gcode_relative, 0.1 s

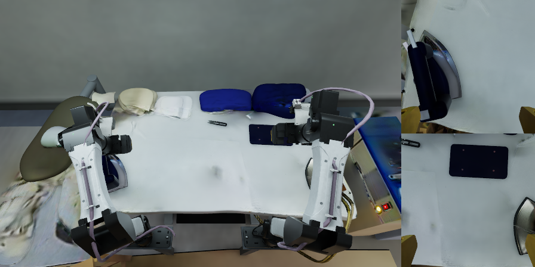R 275 -287 306, 47 0 -88, 0 -100 0, 94. L 266 335 247, 39 6 -92, 15 -99 0, 84. Camera -110 3 926, 54 2 -84, 0 -100 -2

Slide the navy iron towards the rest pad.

T2 G91 G1 X-1.3 Y5.7 Z-6.1 A-0.1 B0.5 C0.7 S83.2
